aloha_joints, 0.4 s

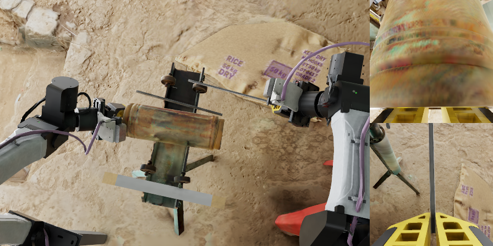R joints 6 131 129 -73 -35 -86, 482 -166 877, 15 59 -79, 98 4 21, 4. L joints -2 88 41 3 47 75, 351 175 830, 46 -75 -47, -81 -14 -57, 11. Camera 115 -51 1654, 31 10 -95, 31 -95 0
[-0.041, 1.527, 0.721, 0.045, 0.824, 1.307, 0.12, 0.104, 2.291, 2.259, -1.280, -0.611, -1.496, 0.04]

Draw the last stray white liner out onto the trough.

[-0.035, 1.524, 0.713, 0.051, 0.815, 1.305, 0.00, 0.270, 2.412, 2.434, -1.416, -0.600, -1.303, 0.00]
